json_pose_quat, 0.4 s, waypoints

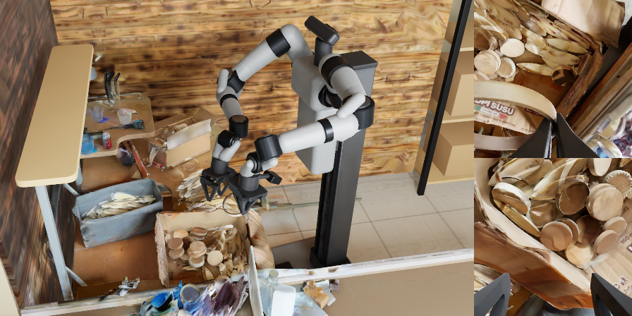R 432 166 168, 22 14 -96, 79 56 26, 59. L 410 380 265, 12 -1 -99, -27 96 -4, 4. Camera 838 1498 1267, -28 -78 -56, -94 34 0
{"right": {"position": [0.432, 0.166, 0.168], "rotation": [0.066, 0.457, 0.879, 0.116], "gripper": 0.059}, "left": {"position": [0.410, 0.380, 0.265], "rotation": [0.061, -0.139, 0.988, -0.012], "gripper": 0.004}}

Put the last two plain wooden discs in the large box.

{"right": {"position": [0.415, 0.016, 0.161], "rotation": [0.075, 0.483, 0.872, 0.043], "gripper": 0.060}, "left": {"position": [0.410, 0.381, 0.265], "rotation": [0.061, -0.139, 0.988, -0.013], "gripper": 0.000}}
